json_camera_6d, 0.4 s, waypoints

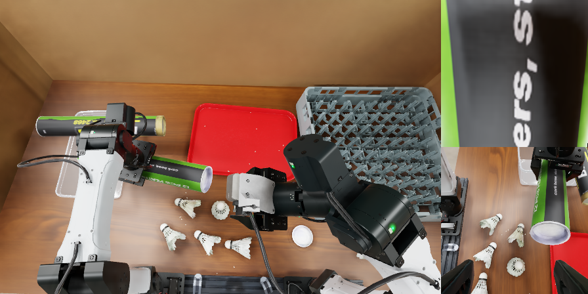R 33 104 490, -74 16 66, 6 -95 30, 60. L -213 56 711, 4 29 96, 25 -93 27, 67. Camera 891, 1 -41 -91
{"right": {"position": [0.033, 0.104, 0.490], "rotation": [-0.673, -0.258, -0.694, 0.060, -0.953, 0.296], "gripper": 0.060}, "left": {"position": [-0.213, 0.056, 0.711], "rotation": [-0.968, -0.224, 0.110, 0.247, -0.931, 0.270], "gripper": 0.067}}

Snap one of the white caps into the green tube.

{"right": {"position": [0.033, 0.104, 0.490], "rotation": [-0.673, -0.258, -0.694, 0.060, -0.953, 0.296], "gripper": 0.060}, "left": {"position": [-0.370, 0.049, 0.747], "rotation": [-0.973, -0.107, -0.206, 0.013, -0.911, 0.412], "gripper": 0.026}}
